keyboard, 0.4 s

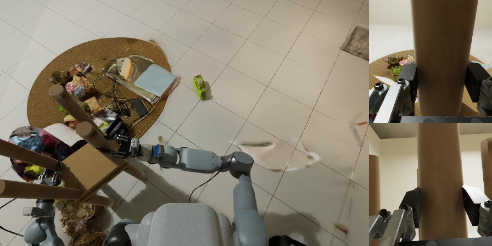R -331 676 230, -84 -53 7, 7 1 100, 43. L -649 915 209, -12 4 99, 99 -4 12, 44. Camera 1458, -1 91 41, 100 1 0

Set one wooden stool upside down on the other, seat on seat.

R> f12 s1 x43 L> f11 s1 x44
